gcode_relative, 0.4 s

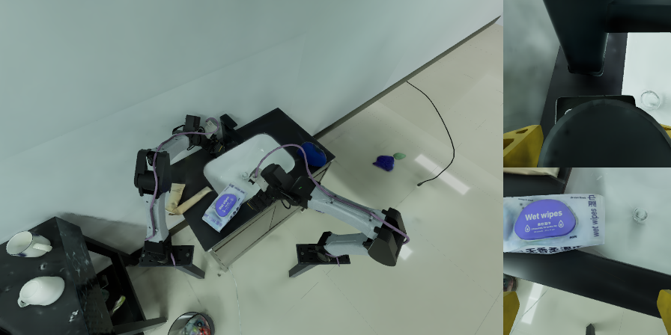R 200 -59 180, 38 47 -80, 79 -61 1, 94. L 529 160 84, 49 -45 -74, -68 -73 0, 71. Camera -166 -16 943, 53 -1 -85, -1 -100 1

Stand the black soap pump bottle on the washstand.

T2 G91 G1 X-0.1 Y-0.1 Z-0.8 A-0.1 B-0.1 C-0.1 S69.9
